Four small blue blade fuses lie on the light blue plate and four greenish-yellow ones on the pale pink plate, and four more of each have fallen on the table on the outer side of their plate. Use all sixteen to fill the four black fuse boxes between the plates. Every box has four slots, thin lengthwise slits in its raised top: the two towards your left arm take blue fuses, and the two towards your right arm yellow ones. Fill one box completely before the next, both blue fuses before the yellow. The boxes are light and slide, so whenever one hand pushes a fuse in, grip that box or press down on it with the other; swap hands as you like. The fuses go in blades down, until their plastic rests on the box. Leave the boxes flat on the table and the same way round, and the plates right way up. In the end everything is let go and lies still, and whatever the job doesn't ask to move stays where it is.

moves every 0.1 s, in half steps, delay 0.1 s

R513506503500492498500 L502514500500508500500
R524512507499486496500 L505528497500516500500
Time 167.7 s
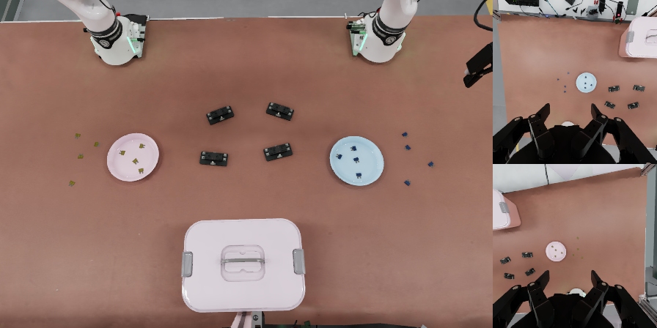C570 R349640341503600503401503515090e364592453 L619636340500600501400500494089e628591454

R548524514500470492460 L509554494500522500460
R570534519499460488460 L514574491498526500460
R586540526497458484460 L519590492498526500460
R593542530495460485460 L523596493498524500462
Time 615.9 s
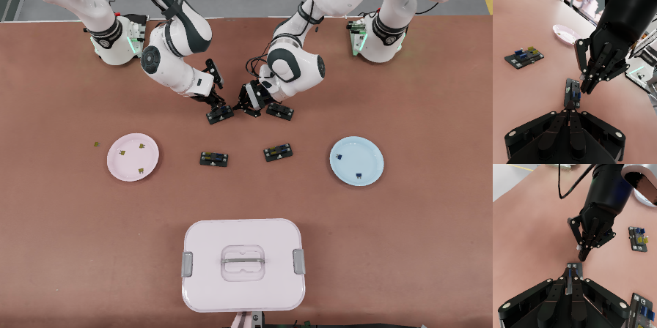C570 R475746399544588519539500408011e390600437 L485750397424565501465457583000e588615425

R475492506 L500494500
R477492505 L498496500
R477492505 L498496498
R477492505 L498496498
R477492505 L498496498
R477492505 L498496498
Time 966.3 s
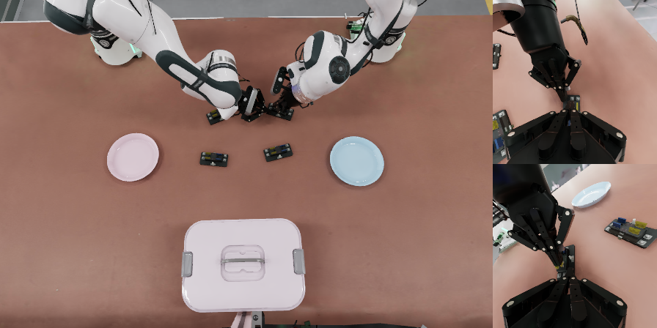C570 R518757396576565505469543415001e403631409 L523751399458588524534490594003e608604428

R497506503 L495518497
R497506503 L495518497
R497506503 L495518497
R497506503 L497518497
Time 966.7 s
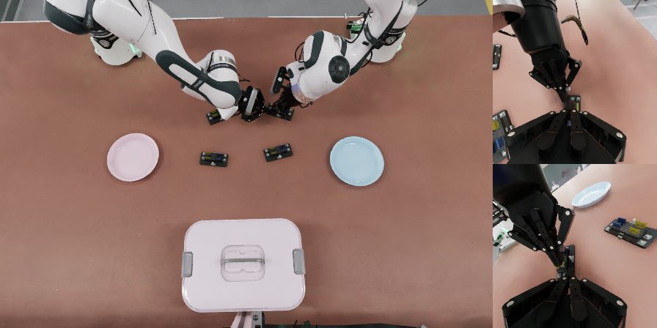C570 R518757396576565505469543415001e403631409 L523751399458588524534491594003e608604428

R497506503 L498518498
R497506503 L498518498
R497506503 L498518498
R497506503 L500504500
R497506503 L502490502
R497506503 L502486502
R497506503 L500482502
R497506503 L500478502
R497506503 L498474502
R497506503 L500478500
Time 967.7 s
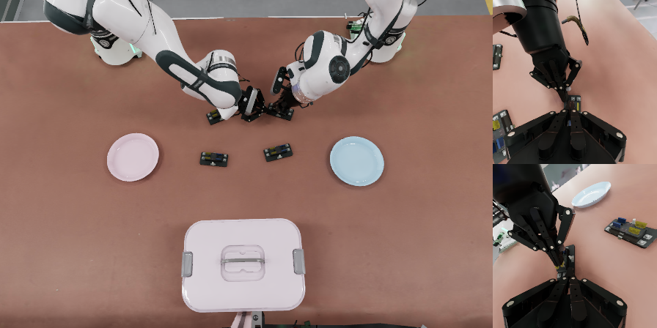C570 R518757396576565505469543415001e403631409 L523751399458588523533491594003e608604428

R497506503 L500480500
R497506503 L500482500
R497506503 L500484498
R497506503 L500484500
R497506503 L500484498
R497506503 L500484500
R497506503 L500484500
R497506503 L500484500
R497506503 L500484500
R497506503 L500484500
R497506503 L500484500
R497506503 L500486500
R497506503 L502490500
R497506503 L502494500
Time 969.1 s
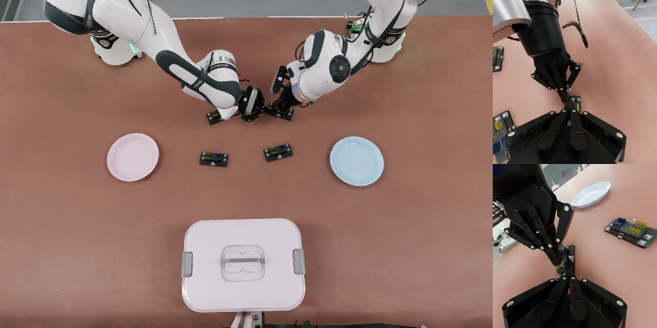C570 R518757396576565505469543415001e403631409 L522749399458587524534491594003e608603428

R497506503
R497506503 L504502501
R497506503 L504502501
R497506503 L504502501
R497506503 L504502501
R497506503 L503502503
R497506503 L503502503
R497506503 L502502502
R497506503 L502502502
R497506503 L504506501
R496506501 L505508503
R496506501 L505510503
R496506501 L505512503
R496506501 L505514503
R496506501 L505516503
R496506501 L505518503
R496506501 L505518503
R496506501 L505520503
R496506501 L505522503
R496506501 L504522501
R496506501 L504522501
R496506501 L504524501
R496506501 L504524501
R496506501 L502526502
R496506501 L502524502
R496506501 L502524500
R496506501 L502524500
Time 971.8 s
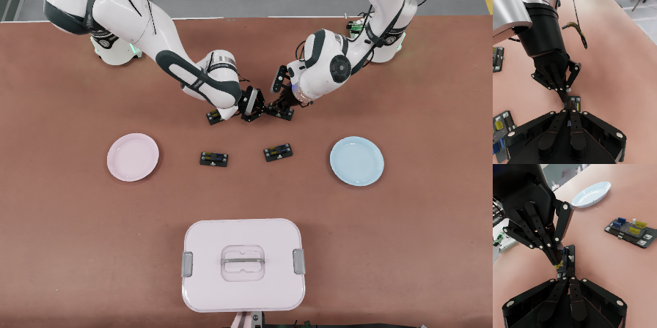C570 R518757396576565505469543415001e403631409 L523749399458587525534490593003e608603429

R496506501 L502524498
R496506501 L499522496
R496506501 L499522494
R496506501 L496522493
R496506501 L499522494
R496506501 L502524498
R496506501 L502524500
R496506501 L504524501
R496506501 L502528502
R496506501 L502528500
R496506501 L500530498
R496506501 L499530496
R496506501 L499526496
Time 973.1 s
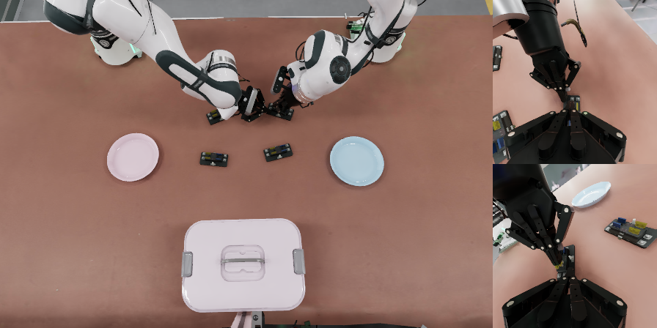C570 R518757396576565505469543415001e403631409 L523750399458587525534490593003e608603428

R496506501 L499524496
R496506501 L497522497
R496506501 L497522495
R496506501 L497522495
R496506501 L497522497
R496506501 L497522497
R496506501 L497522497
R496506501 L497522497
R496506501 L497522497
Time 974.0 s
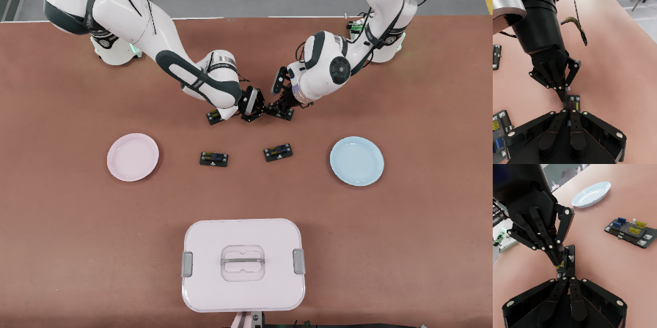C570 R518757396576565505469543415001e403631409 L523751399458587524534490593003e608604427

R496506501 L497520497
R496506501 L498518498
R496506501 L498518498
R496506501 L498518498
R496506501 L498518498
R496506501 L498518498
R496506501 L498518498
R496506501 L498518498
R496506501 L498518498
R496506501 L498518498
R496506501 L498518498
R496506501 L500504502
R496504501 L501490504
R496504501 L501486504
R496506501 L499482504
R496506501 L498478502
R496504501 L498474502
R496504501 L497476503
R496506501 L497478503
R496506501 L495482503
R496506501 L495484503
R496506501 L495484503
R496504501 L495484503
R496506501 L495484503
R496506501 L495484503
R496506501 L495484503
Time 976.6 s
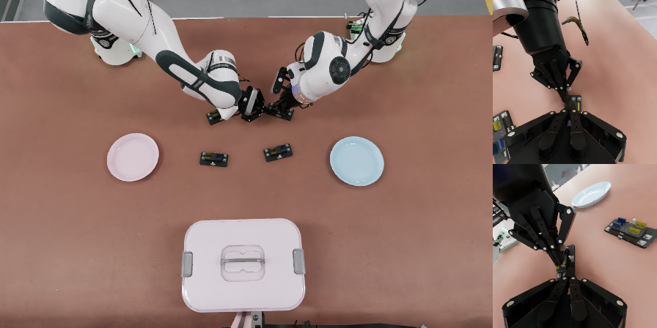C570 R518757396576565505469543415001e403631409 L522751398458587524535491593003e608604427

R496506501 L499486504
R496506501 L501488504
R496506501 L503492505
R496506501 L503494505
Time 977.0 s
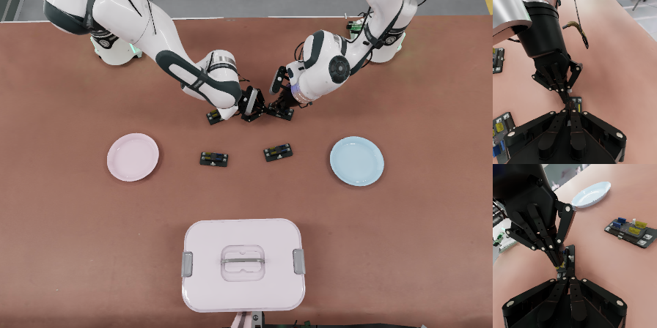C570 R518757396576565505469543415001e403631409 L521750398457587524535492593003e608603428

R496506501 L503494505
R496506501 L503494505
R496504501 L503494505
R496506501 L503494505
R496506501 L503494505
R496506501 L503494505
R496506501 L505496503
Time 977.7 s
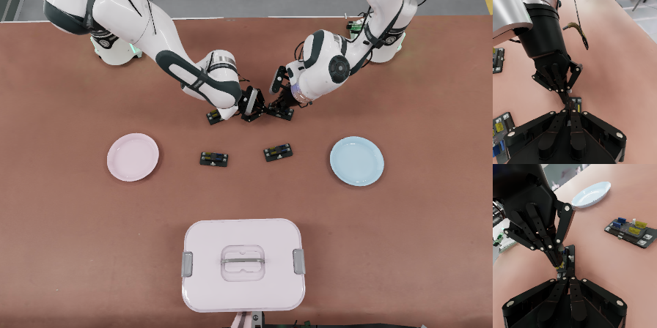C570 R518757396576565505469543415001e403631409 L521749399457587524534491594003e608603428

R496506501 L505498503
R496506501 L507502503
R496504501 L507504503
R496506501 L507504503
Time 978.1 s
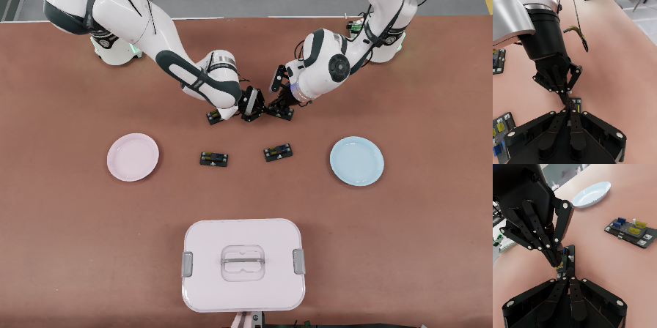C570 R518757396576565505469543415001e403631409 L521748399458587524534491594003e608603429

R496506501 L507504503
R496506501 L506504501
R496506501 L506504501
R496506501 L506504501
R496506501 L506504501
R496506501 L506504501
R496506501 L506504501
R496506501 L504504501
R496506501 L504502499
R496506501
R496506501
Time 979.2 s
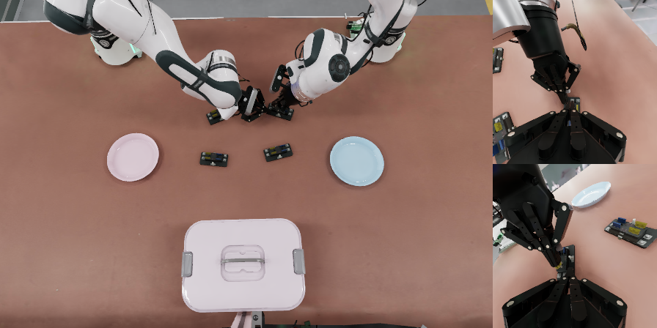C570 R518757396576565505469543415001e403631409 L522749399458588524534491594003e608603429

R496506501
R496506501
R496506501
R496506501
R496506501
R496506501
R496506501
R496506501
R496506501
R496506501
R496506501
R496506501
R496506501
R496506501
R496506501
R496506501
R496506501 L500504500
R496506501 L500508500
R496506501 L500510500
R497506503 L498510500
R497506503 L498512500
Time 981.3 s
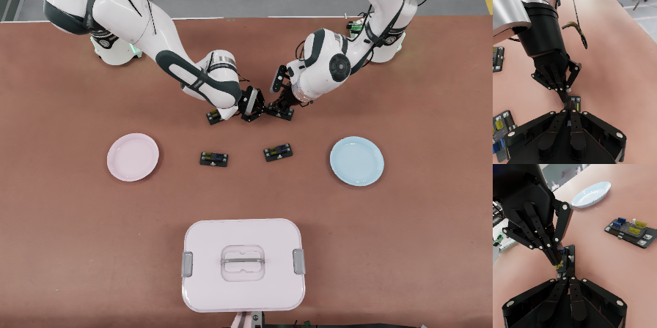C570 R518757396576565505469543415001e403631409 L522749399458588524534491594003e608603429

R496506501 L496512501
R497506503 L496512501
R497506503 L494514501
R497506503 L494514501
R497506503 L494514501
R497506503 L492516500
R497506503 L492516500
R496506501 L492516500
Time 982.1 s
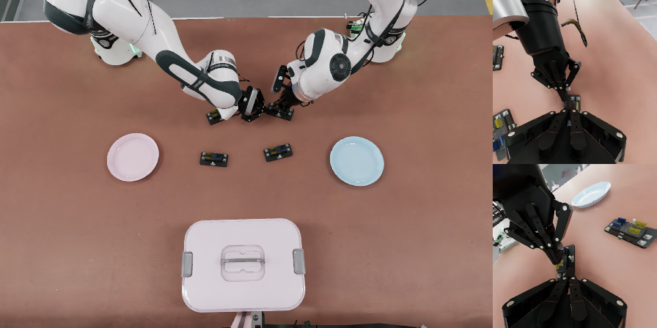C570 R518757396576565505469543415001e403631409 L523750399459588523533491594003e608603429

R497506503 L492518502
R497506503 L492518502
R497506503 L490518502
R497506503 L490518500
R497506503 L490518500
R496506501 L487518499
R497506503 L487518497
R497506503 L485518495
R497506503 L485518495
R497506503 L485516497
R496506501 L488516501
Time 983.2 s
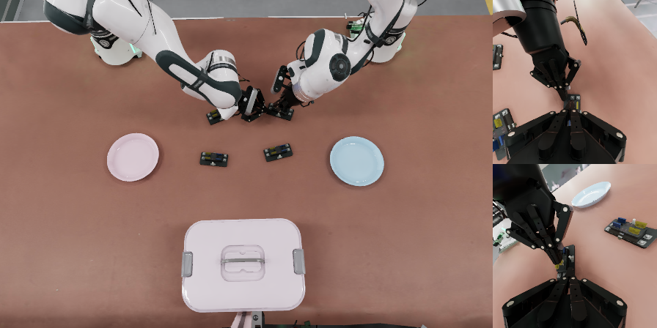C570 R518757396576565505469543415001e403631409 L523750399459588523534491594003e608603429

R497506503 L488516503
R497506503 L491518504
R497506503 L490520502
R496506501 L488522501
R496506501 L488522501
R497506503 L485522499
R497506503 L485520499
R497506503 L485520499
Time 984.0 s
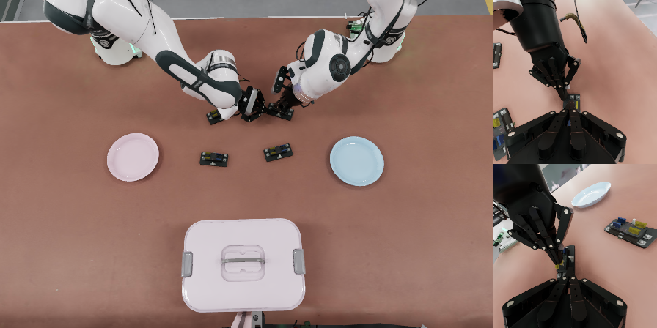C570 R518757396576565505469543415001e403631409 L524751399459588523533491594003e608603428

R496506501 L485520499
R496506501 L485520499
R497506503 L485520499
R497506503 L485520499
R497506503 L488520501
R497506503 L490520502
R497506503 L490518502
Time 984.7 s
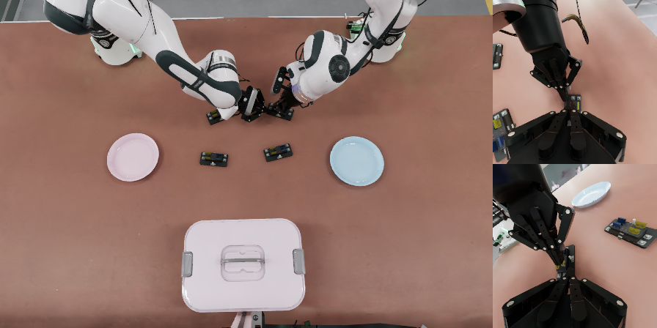C570 R518757396576565505469543415001e403631409 L523751398459588523533491594003e608603428

R497506503 L490518502
R497506503 L490518502
R497506503 L490518502
R497506503 L490518502
R497506503 L490518502
R497504503 L490518502
R497506503 L490518502
R497506503 L490518502
R497506503 L498502502
R497506503 L504488501
R497504503 L502482502
R497504503 L502476502
R498500500 L501472504
R500496500 L499466504
R500490500 L499462504
R500482500 L501458504
R489470505 L501456504
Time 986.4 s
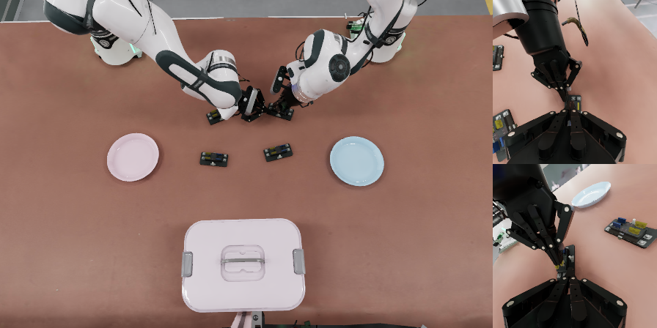C570 R518757396576565505469543415001e403631409 L523750398459588523534492594003e608603429

R479458509 L503456503
R468444513 L503456505
R457432520 L505458505
R456420516 L506458507
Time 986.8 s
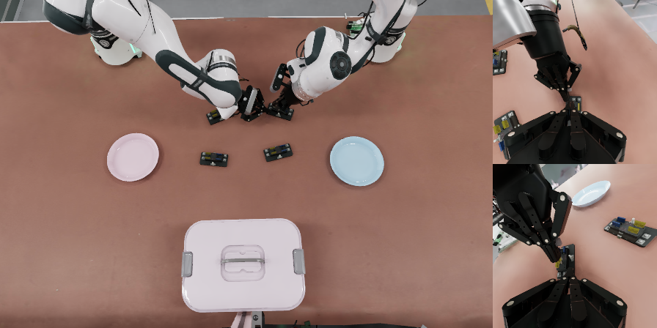C570 R517757397575566505468543415001e402630409 L522746398458588523535492593003e609601431

R455414510 L506460507
R440412499 L498458511
R427414494 L491456514
R407422488497498503500 L473456518504496499498
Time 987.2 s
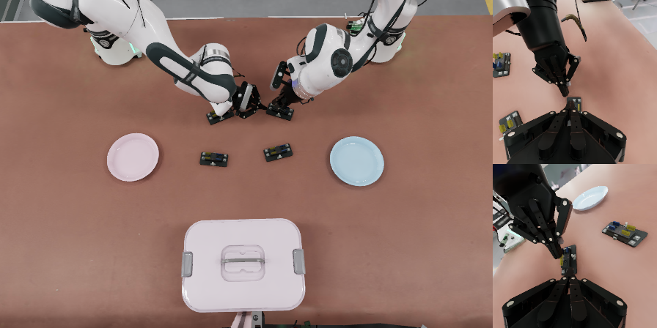C570 R512749396576565505468543416001e395625409 L521743398458588523535492593003e609600434

R394428485498498509500 L460460521506492499498
R395436491498498511500 L453464521506492499498
R394442493499498513500 L439470522508490500498
R392448495497496515500 L427474522508490500498
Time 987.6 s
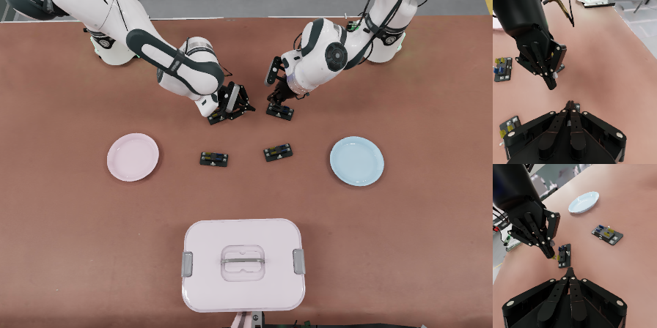C570 R501743390574568504466542416001e385619410 L516739401457588523532491594003e609599436

R388454496498496517500 L419478522508488500498
R382458496496498519500 L409488523508488500498
R379460498496498519500 L400496522508486500498
R377462501497496521500 L398502519509486502498
